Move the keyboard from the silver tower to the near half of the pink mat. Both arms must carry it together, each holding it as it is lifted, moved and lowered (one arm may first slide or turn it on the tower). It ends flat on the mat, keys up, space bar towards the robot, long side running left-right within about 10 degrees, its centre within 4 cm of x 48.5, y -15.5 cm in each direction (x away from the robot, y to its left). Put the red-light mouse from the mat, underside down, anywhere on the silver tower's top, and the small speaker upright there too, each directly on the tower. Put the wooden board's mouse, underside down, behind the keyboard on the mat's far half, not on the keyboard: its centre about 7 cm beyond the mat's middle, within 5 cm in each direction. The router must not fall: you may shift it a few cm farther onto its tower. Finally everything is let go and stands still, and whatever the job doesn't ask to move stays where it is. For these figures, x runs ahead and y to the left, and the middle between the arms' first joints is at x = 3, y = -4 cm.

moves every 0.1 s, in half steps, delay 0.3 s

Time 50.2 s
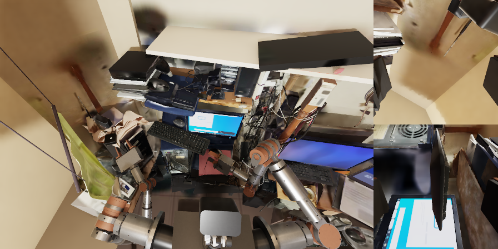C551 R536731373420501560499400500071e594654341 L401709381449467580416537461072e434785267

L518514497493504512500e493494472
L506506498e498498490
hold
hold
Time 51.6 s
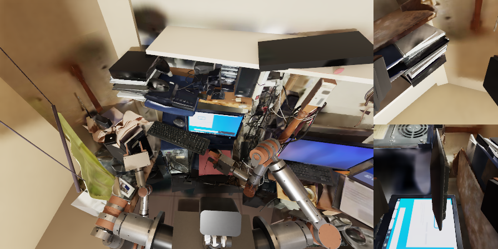C551 R536731373420501560499400500071e594654341 L418708384475456586413471460072e431784257

L537566564474488583500e509502530
L523578561473490573500e507502530
L510578552477492561500e505502524
L504566538480496545500e505500518
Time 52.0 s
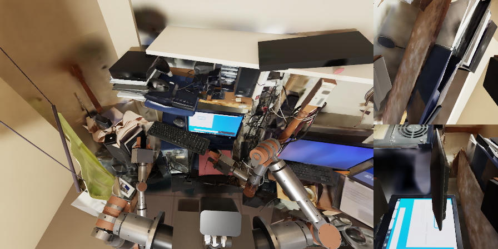C551 R536731373420501560499400500071e594654341 L431714396499461592457417464072e433785264

L499540520487498525500e502500510
L496512506496498508500e500500504
hold
hold
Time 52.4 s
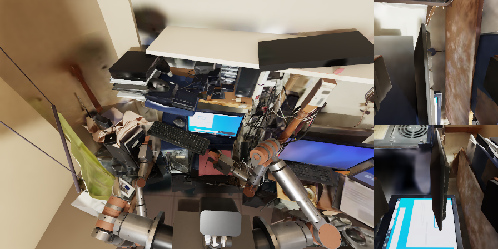C551 R536731373420501560499400500071e594654341 L434730407508479597498402479072e434785268

hold
hold
R490498508500500500495 L501500512496500500482
R481498515500500500495 L501500522492500500482
R479496515500500502493e537504518 L499496524492500498495
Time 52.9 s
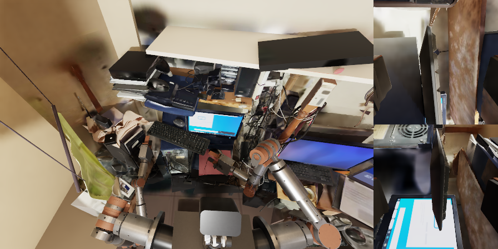C551 R536731373420501560499400500071e594654342 L433731407507479598499402479072e435785269

R481496515500500502493e551508526 L501496522492500498500
R485496517500502502493 L501496520492498500500
R485498513500502500493 L499498520494498500500e497500528
R488498509500500500495e541510520 L499496516496500498500e479506523
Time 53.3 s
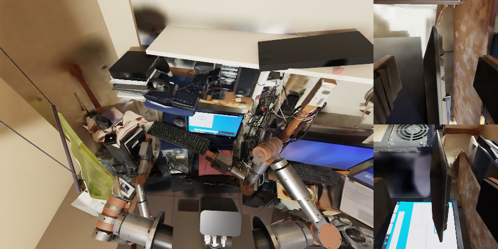C551 R532731376420501560499400501062e598654343 L434731412508486599499401486056e441784275

R490498508e553516526 L501498512496500502500
R495498512 L501498512496500502500
R490498508 L501498512496500500500
R490498508e527512513 L501498512496500500500e487502519
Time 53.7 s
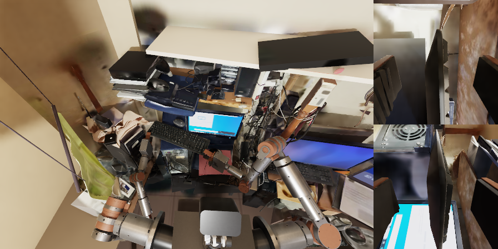C551 R529731378420501560499400500055e604655346 L434731415507490599499401490056e442784281

R490498506e535516516 L500498510e479506517
R494498508 L498498508498500502500
R494500506 L500500508496500500500
R494500504 L500498508
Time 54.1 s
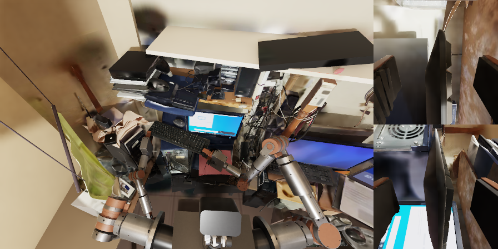C551 R527730379420501559499400500055e608657348 L434731417507493600499400493056e443783285

R494500504e520512509 L500498508498500500500e481504513
R494498504e525514511 L500498506e474506511
R498498506 L500498504498500500500
R498500504 L500500504
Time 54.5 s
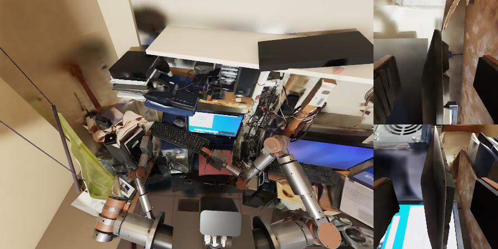C551 R525730380420501560499400500055e611658349 L434730419507495600500400495056e442783287

R496500502 L500498504
R496500502 L500500504498500500500e482504509
R496500502e514512507 L500500506e480504511
R496500502e516512507 L500498506
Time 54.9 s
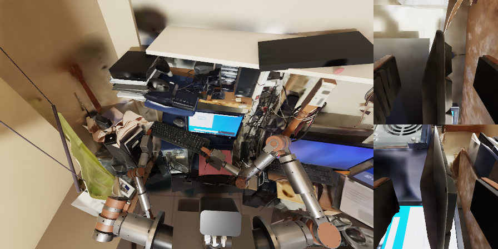C551 R525730381420501560499400500055e613659350 L434730420508497600500400497056e440784289

R498498506 L500498504498500502500
R496498504 L500500504
R496500502 L500498504
R496500502 L500500504498500500500e486502509
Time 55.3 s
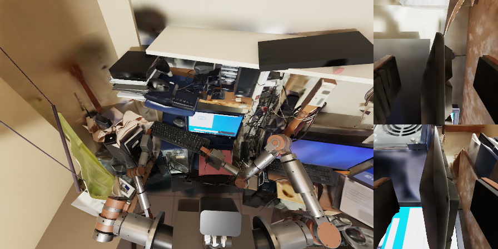C551 R524730382420501560499400501055e615661351 L434731421508498600500400498056e438784291

R496500502 L500500504e484502509
Re510510506
Re510510506
hold
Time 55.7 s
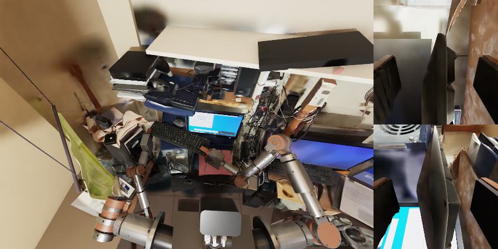C551 R523730382420501560500400500055e615661351 L434730422507499600500400499056e437784292

hold
hold
R498500500500500500495 L500500500498500500495
R500500500500500500495 L500500500498500500495
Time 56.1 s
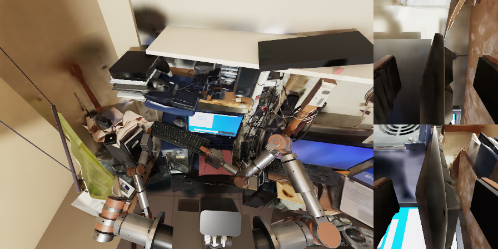C551 R523730382420500560500400500055e616661352 L434730422507499600500400499056e436784293

R500500500500500500490 L498500502500500500490
R500500502500500500490 L500500500500500500495
R500500500500500500490 L500500500500500500490
R500500500500500500490 L500502500500500500495
R500500500500500500490 L500500500500500500490
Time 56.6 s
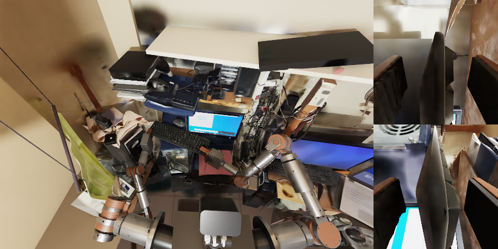C551 R523730382420501560500400500044e616661352 L434730422508500600501400500047e436784293

R500500500502500500490 L500500500500500500495
R500500500500500500490 L500500500500500500490
R500500500500500500490 L500500500500500500495
R500498502502500500490 L500500500500500500490
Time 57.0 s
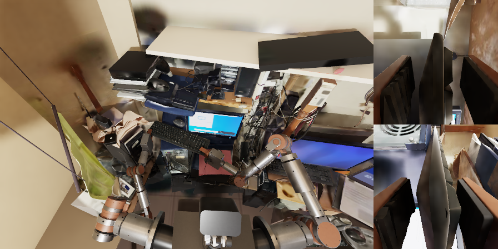C551 R523730382420501560500400500029e616661352 L434730422508500600501400500035e436784293

R500500500498500500490 L500500500500500500495
R500500500500500500495 L500500500500500500490
R500500500500500502495 L500500500500500500495
R500500500500500500495 L500500500500500500490
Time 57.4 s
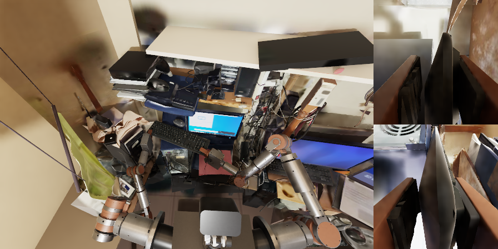C551 R523730382420501560499400500022e616662352 L434731422508500600501400500023e436784293

R500500500500500500505 L500500500500500500495
L500500500500500500495
L500500500500500500495
L500500500500500500505
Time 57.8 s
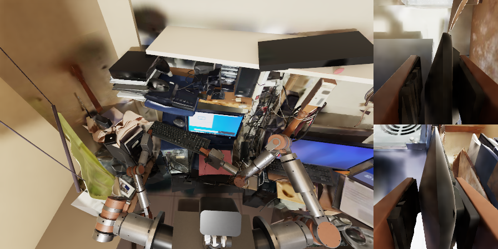C551 R523730382420500560499400500022e616662352 L434731422508500600500400500023e436784293

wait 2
R500452500 L500452500
R502404500 L502404500
R532400500502498500500 L526398489504496498500
R562416499502494500500 L551416476502492498500
